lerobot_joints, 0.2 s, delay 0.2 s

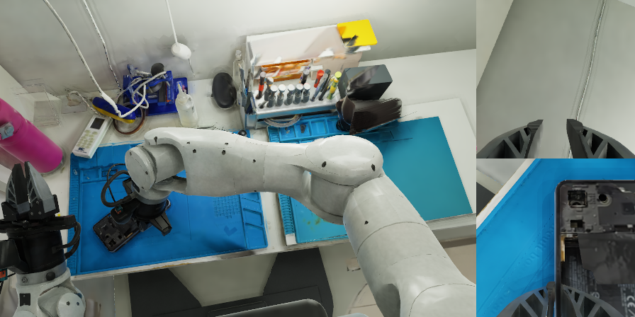R joints -32 -86 1 -73 6 28 59, 287 176 27, -25 37 -89, 84 54 -1, 4. L joints 131 -78 -105 -117 -44 -34 -25, 344 298 290, 89 -4 46, -17 -95 25, 17. Camera 99 -12 834, 36 -6 -93, -16 -99 0
{"right_j1.pos": -32.5, "right_j2.pos": -86.1, "right_j3.pos": 1.1, "right_j4.pos": -73.0, "right_j5.pos": 6.2, "right_j6.pos": 27.8, "right_j7.pos": 59.1, "right_grip.pos": 5, "left_j1.pos": 131.0, "left_j2.pos": -78.4, "left_j3.pos": -105.2, "left_j4.pos": -117.1, "left_j5.pos": -44.1, "left_j6.pos": -33.8, "left_j7.pos": -25.0, "left_grip.pos": 21}

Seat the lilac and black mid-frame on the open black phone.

{"right_j1.pos": -33.0, "right_j2.pos": -86.1, "right_j3.pos": 0.8, "right_j4.pos": -72.5, "right_j5.pos": 6.0, "right_j6.pos": 27.3, "right_j7.pos": 58.7, "right_grip.pos": 0, "left_j1.pos": 131.0, "left_j2.pos": -78.4, "left_j3.pos": -105.2, "left_j4.pos": -117.1, "left_j5.pos": -44.1, "left_j6.pos": -33.8, "left_j7.pos": -25.0, "left_grip.pos": 22}
